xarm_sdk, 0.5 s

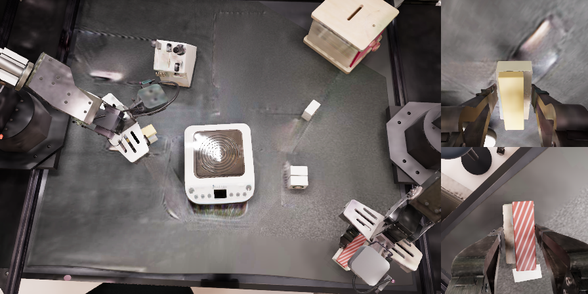R -245 -263 49, -29 24 -93, 63 78 0, 36. L -25 197 48, 12 -14 -98, 81 59 2, 36. Camera -300 -4 800, 33 2 -94, 5 -100 0
right.set_servo_cartesian([-245.3, -263.4, 49.2, 179.9, -22.3, 141.2])
right.set_gripper_position(472)
left.set_servo_cartesian([-24.9, 197.1, 47.6, 178.9, 10.7, 126.0])
left.set_gripper_position(471)

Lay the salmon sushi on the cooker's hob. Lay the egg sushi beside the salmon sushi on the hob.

right.set_servo_cartesian([-247.1, -260.3, 68.3, 179.9, -23.6, 141.1])
right.set_gripper_position(286)
left.set_servo_cartesian([-31.0, 190.5, 65.1, 180.0, 11.2, 125.3])
left.set_gripper_position(286)
